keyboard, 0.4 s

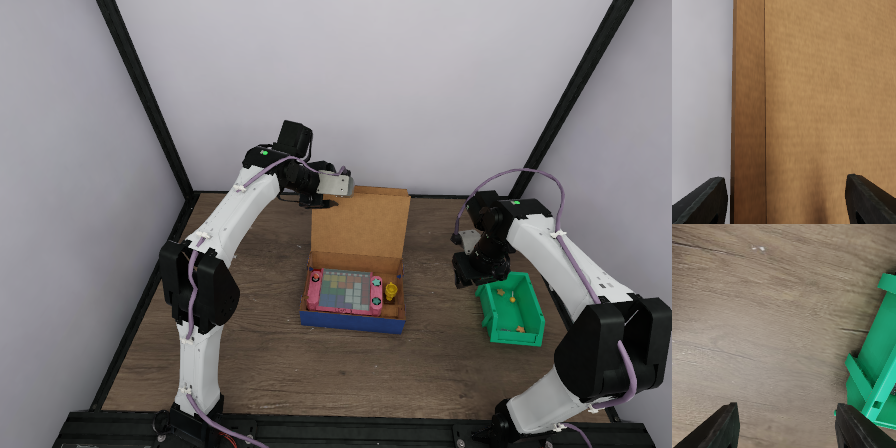R 317 649 419, -1 100 7, 98 0 19, 42. L 4 540 605, 59 69 42, -8 57 -82, 53. Camera 804, 1 73 68, 100 -1 0

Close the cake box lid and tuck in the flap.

R> x1 L> d7 f7 w5
